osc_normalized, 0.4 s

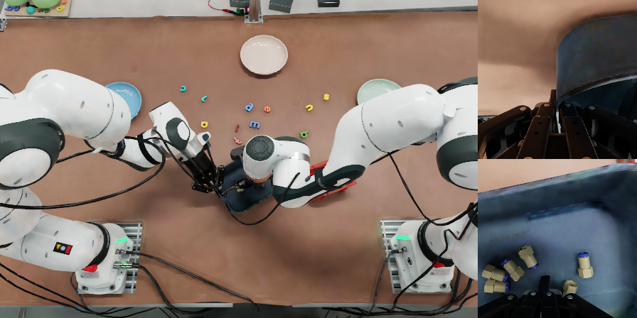R 205 14 15, 0 0 -100, 33 -94 0, 1. L 164 140 58, -60 -45 -66, 49 -86 14, 5. Camera -50 57 1034, 33 1 -94, -1 -100 -2

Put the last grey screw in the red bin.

[0.003, 0.002, 0.271, 0.000, 0.000, 0.000, 0.99, 0.000, 0.000, 0.000, 0.000, 0.000, 0.000, 1.00]
